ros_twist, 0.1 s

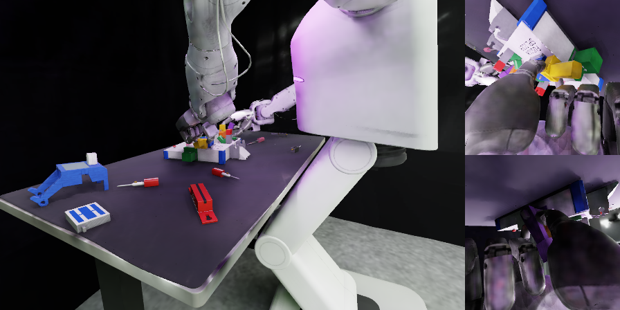R 492 -129 52, 17 62 -77, -92 -18 -35, 19, tips -37 -81 197, -34 -106 195, -18 -75 99, 1 -78 90, 19 -87 80. L 445 127 77, 10 -49 -86, 98 20 0, 28, tips -44 78 197, -43 115 198, -17 75 101, 3 76 93, 21 82 84. Camera -30 775 243, 47 -85 -26, -88 -48 0

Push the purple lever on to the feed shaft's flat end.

right_twist: {linear: {x: 0.005, y: -0.002, z: 0.003}, angular: {x: 0.00, y: 0.00, z: 0.00}}
right_gripper: {position: 0.015}
right_thumb: {thumb_x: 0.000, thumb_y: 0.000, thumb_z: 0.000}
right_index: {index_x: 0.000, index_y: 0.000, index_z: 0.000}
right_middle: {middle_x: 0.000, middle_y: 0.000, middle_z: 0.000}
right_ring: {ring_x: 0.000, ring_y: 0.000, ring_z: 0.000}
right_little: {little_x: 0.000, little_y: 0.000, little_z: 0.000}
left_twist: {linear: {x: 0.000, y: 0.000, z: 0.000}, angular: {x: 0.00, y: 0.00, z: 0.00}}
left_gripper: {position: 0.021}
left_thumb: {thumb_x: 0.000, thumb_y: 0.000, thumb_z: 0.000}
left_index: {index_x: 0.000, index_y: 0.000, index_z: 0.000}
left_middle: {middle_x: 0.000, middle_y: 0.000, middle_z: 0.000}
left_ring: {ring_x: 0.000, ring_y: 0.000, ring_z: 0.000}
left_little: {little_x: 0.000, little_y: 0.000, little_z: 0.000}
